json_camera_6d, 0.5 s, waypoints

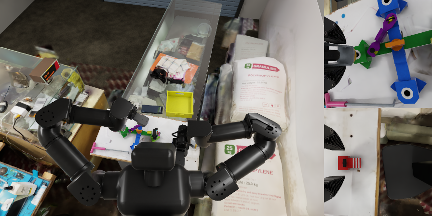R 85 259 1074, -4 55 84, -99 -13 4, 47. L -235 99 1111, -27 45 85, -35 78 -52, 41. Camera 1091, 3 -55 -84
{"right": {"position": [0.085, 0.259, 1.074], "rotation": [-0.130, 0.828, -0.546, -0.991, -0.129, 0.041], "gripper": 0.047}, "left": {"position": [-0.235, 0.099, 1.111], "rotation": [0.896, 0.441, 0.054, -0.352, 0.778, -0.521], "gripper": 0.041}}

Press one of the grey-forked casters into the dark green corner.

{"right": {"position": [0.085, 0.259, 1.074], "rotation": [-0.131, 0.828, -0.546, -0.991, -0.130, 0.041], "gripper": 0.048}, "left": {"position": [-0.235, 0.106, 1.124], "rotation": [0.897, 0.438, 0.054, -0.349, 0.779, -0.520], "gripper": 0.000}}
